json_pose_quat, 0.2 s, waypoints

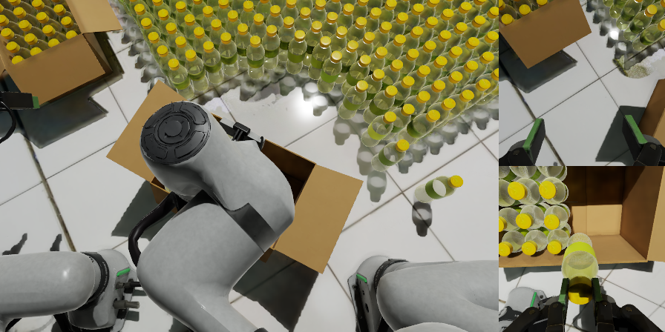R 164 32 312, -2 0 -100, -46 -89 1, 30. L 343 445 370, 44 -2 -90, 3 -100 4, 90. Camera 57 -47 925, 28 3 -96, 2 -100 -3
{"right": {"position": [0.164, 0.032, 0.312], "rotation": [0.003, 0.972, -0.235, -0.008], "gripper": 0.030}, "left": {"position": [0.343, 0.445, 0.370], "rotation": [0.015, 0.974, 0.021, 0.226], "gripper": 0.090}}

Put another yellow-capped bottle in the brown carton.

{"right": {"position": [0.165, 0.030, 0.262], "rotation": [0.000, 0.973, -0.230, -0.004], "gripper": 0.000}}
